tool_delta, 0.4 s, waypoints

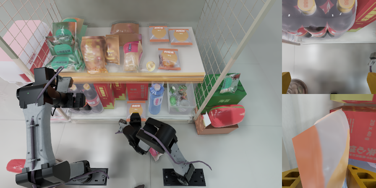R -38 889 430, 2 24 97, -4 -97 24, 38. L -326 617 374, 2 90 45, 100 -2 -1, 94. Camera 1048, -1 83 55, 100 1 0

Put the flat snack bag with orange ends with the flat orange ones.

R498507494498498503499 L500500500500500500500
